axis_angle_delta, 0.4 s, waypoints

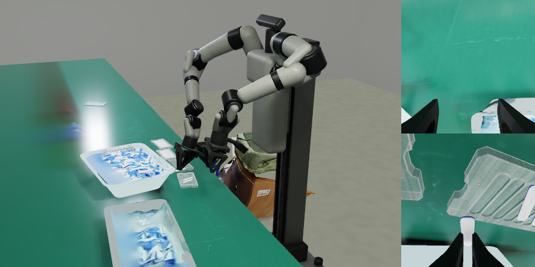R 385 6 41, 43 13 -89, -25 97 2, 7. L 357 294 160, 26 -1 -97, 7 100 1, 47. Camera 885 1717 839, -31 -89 -34, -95 33 0

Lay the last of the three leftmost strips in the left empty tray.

right position: -1.2 1.8 0.2; rotation: -0.15 -0.09 0.98 3.0; gripper: 0.2
left position: 0.0 0.3 0.0; rotation: 0.34 -0.11 0.93 0.3; gripper: 4.8
